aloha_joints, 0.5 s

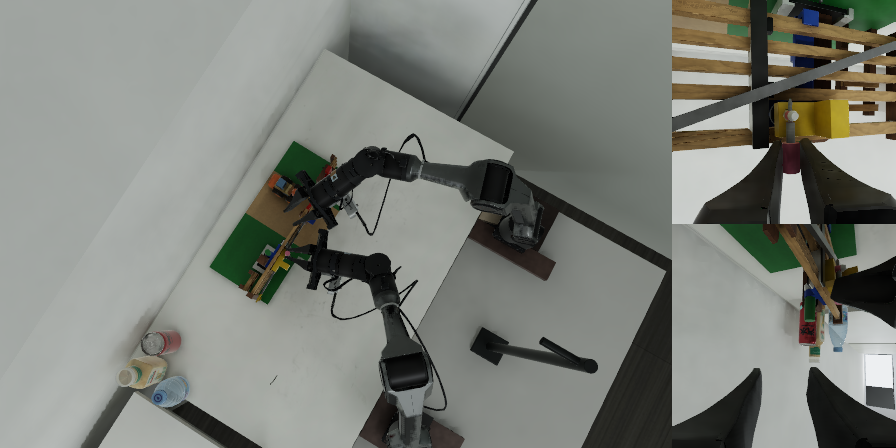R joints 16 115 -98 62 45 98, 485 -16 226, 42 76 -48, -88 47 -3, 30. L joints -50 122 -80 87 60 54, 457 59 133, 90 29 -33, -31 95 -2, 11. Camera 291 131 1440, 8 -14 -99, -86 -50 0
[-0.872, 2.130, -1.389, 1.515, 1.046, 0.945, 0.13, 0.282, 2.013, -1.711, 1.081, 0.778, 1.718, 0.34]

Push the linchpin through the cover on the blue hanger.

[-0.872, 2.132, -1.387, 1.520, 1.045, 0.937, 0.25, 0.282, 2.013, -1.711, 1.081, 0.778, 1.718, 0.34]
